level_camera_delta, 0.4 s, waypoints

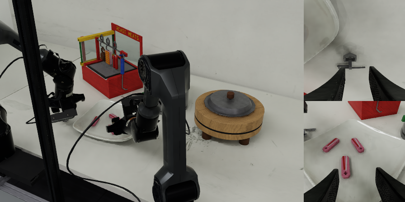R -91 632 967, -33 42 84, 93 0 37, 48. L -314 654 1057, -24 88 42, -89 -3 -45, 31. Camera 711, 0 50 87, 100 0 0

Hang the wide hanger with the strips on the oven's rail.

R500500500500500500501 L512500498500502495500
